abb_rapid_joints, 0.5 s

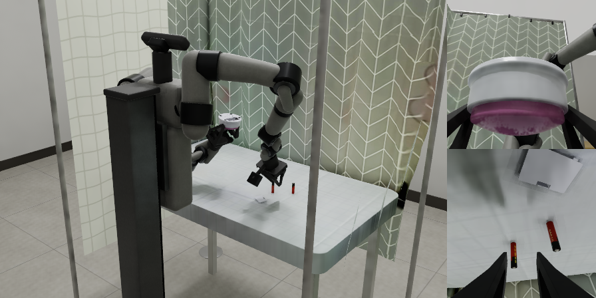R joints -80 52 -113 -108 -56 6 -34, 368 -180 73, 42 0 -91, 15 99 7, 28. L joints -5 43 -53 -106 75 -48 -79, 318 3 270, -4 -65 76, -100 8 2, 79. Camera -1063 -1126 824, 72 60 -34, 64 -77 0
T_ROB_R: MoveAbsJ [-79.6,51.6,-113.4,-107.8,-56.1,5.8,-33.7], vmax, fine, tool0;
T_ROB_R: g_MoveTo 28.2;
T_ROB_L: MoveAbsJ [-5.0,43.3,-52.6,-105.7,74.8,-48.2,-78.6], vmax, fine, tool0;
T_ROB_L: g_MoveTo 78.7;

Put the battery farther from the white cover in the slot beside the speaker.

T_ROB_R: MoveAbsJ [-77.5,52.6,-116.5,-103.6,-72.6,13.4,-26.6], vmax, fine, tool0;
T_ROB_R: g_MoveTo 29.0;
T_ROB_L: MoveAbsJ [-5.2,43.3,-52.4,-105.7,75.3,-47.9,-78.5], vmax, fine, tool0;
T_ROB_L: g_MoveTo 66.9;
